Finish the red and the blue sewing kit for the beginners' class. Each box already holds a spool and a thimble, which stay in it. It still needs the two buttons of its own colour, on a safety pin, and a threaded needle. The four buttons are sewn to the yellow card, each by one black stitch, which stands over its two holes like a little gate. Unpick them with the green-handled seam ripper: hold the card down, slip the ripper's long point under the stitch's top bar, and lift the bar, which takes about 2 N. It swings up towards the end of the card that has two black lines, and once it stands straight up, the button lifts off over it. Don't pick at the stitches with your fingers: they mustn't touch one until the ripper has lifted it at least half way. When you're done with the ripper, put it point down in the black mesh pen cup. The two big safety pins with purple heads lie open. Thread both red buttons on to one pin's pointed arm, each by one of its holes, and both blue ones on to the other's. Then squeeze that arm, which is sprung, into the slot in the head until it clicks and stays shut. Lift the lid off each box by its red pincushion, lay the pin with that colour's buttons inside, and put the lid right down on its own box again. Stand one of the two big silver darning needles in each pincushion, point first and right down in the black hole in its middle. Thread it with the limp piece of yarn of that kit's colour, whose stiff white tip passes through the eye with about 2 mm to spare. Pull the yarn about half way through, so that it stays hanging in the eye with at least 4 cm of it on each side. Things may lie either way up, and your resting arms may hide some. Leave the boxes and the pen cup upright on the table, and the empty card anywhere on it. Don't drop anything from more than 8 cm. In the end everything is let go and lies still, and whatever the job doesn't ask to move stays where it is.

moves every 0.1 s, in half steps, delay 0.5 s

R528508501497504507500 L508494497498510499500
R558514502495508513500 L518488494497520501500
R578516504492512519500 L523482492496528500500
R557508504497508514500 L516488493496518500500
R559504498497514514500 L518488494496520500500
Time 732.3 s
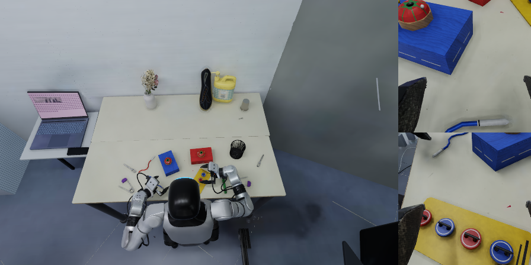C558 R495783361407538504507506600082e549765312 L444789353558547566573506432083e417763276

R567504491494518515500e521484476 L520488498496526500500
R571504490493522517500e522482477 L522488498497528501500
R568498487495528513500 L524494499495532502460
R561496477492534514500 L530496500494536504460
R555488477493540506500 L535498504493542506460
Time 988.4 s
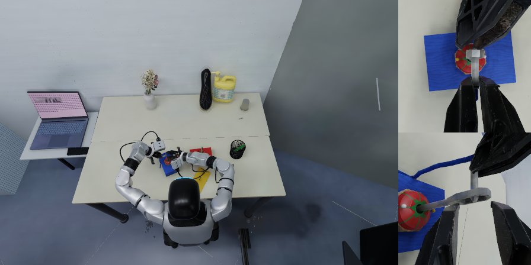C558 R448770386411534529482414547024e525738349 L442771382546587515531500405005e412725332

L504500502
L504500502
L504500502
hold
hold
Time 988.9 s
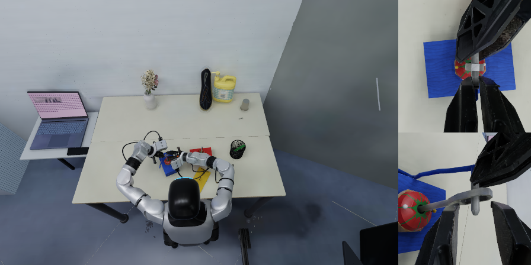C558 R448770386411534529483414548024e525738349 L445771383546587515531499405005e413725333

hold
hold
R500500500500500500477
R499500502500500500477
R499500502500500500490
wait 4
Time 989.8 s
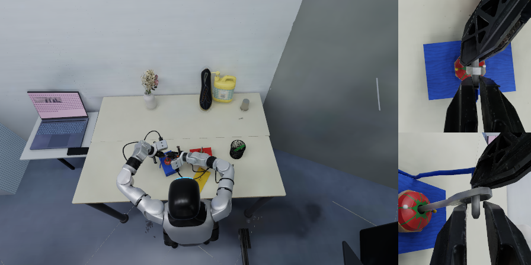C558 R448770386410534529483414548008e525738349 L445771383546587515531500405005e413725333

hold
hold
hold
L500500500500500500518
L500500500500500500518
L500500500500500500513
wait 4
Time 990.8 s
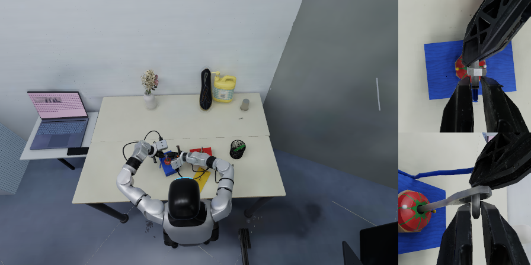C558 R448770386410534529483414548005e525739349 L445771383546587515531500405014e413725333

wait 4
R516500504 L491478496
R531500508 L481454494
R541502510 L471438490
R537504509 L468442489
R524504504 L475466492
R528508505 L485488494
R532512507 L493502497
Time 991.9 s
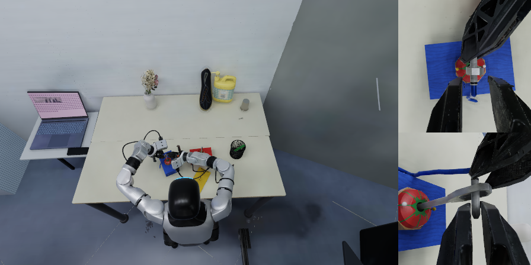C558 R449770386411534529483414548005e525739349 L445768383547587515531500405021e413724333

R527512507 L494504498
R522516505 L494504500
R520518504 L494504500
R522520505 L496504500
R513512501
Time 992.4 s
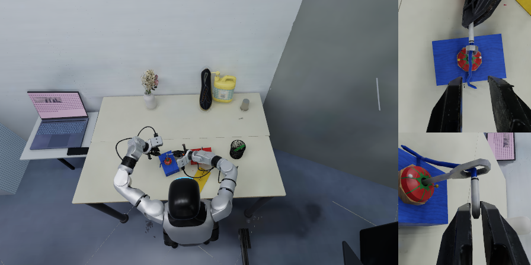C558 R455771388410534529483414548005e529739348 L441759382547587515530500405021e412720331

R505514498
R501518498
R501522498
R503520499
R503520497
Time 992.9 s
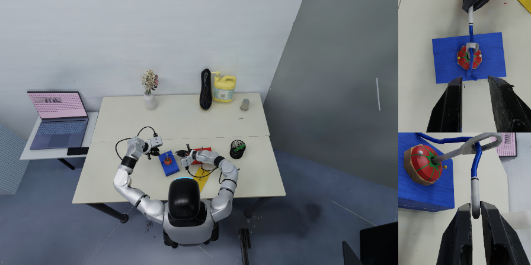C558 R461774390410534529483414548005e530741347 L441759382547587515531500405021e412720331

R503516497
R503512497
R503508499
R502506496
R502506496
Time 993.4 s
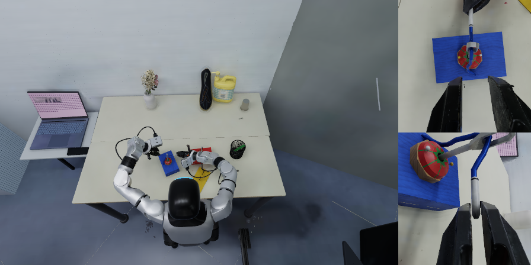C558 R461777390410533529484414548005e529743347 L440759382546587515531500405021e412720331

R502506496
R503504499
hold
hold
hold
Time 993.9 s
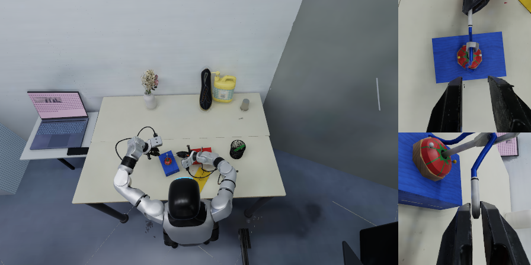C558 R461778390410533529483414548005e528744347 L440759382546587515531500405021e412720331

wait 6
R500500500500500500520
R500500500500500500520
R500500500500500500514
hold
hold
hold
